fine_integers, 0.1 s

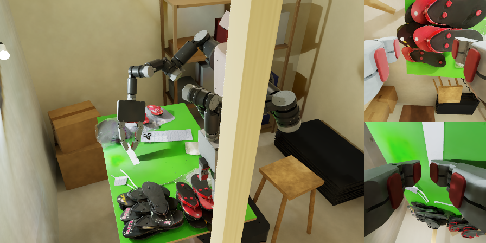R 572 -74 51, 22 47 -85, -97 7 -21, 24. L 330 427 167, -4 0 -100, 1 -100 0, 106. Camera 746 1242 1120, -28 -78 -56, -94 34 0
57197,-7423,5094,-18336,18635,2549,2389,32975,42695,16733,-31388,-216,575,10600

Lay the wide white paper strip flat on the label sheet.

57189,-7420,5096,-18337,18635,2552,2976,32995,42712,16748,-31397,-214,581,10600
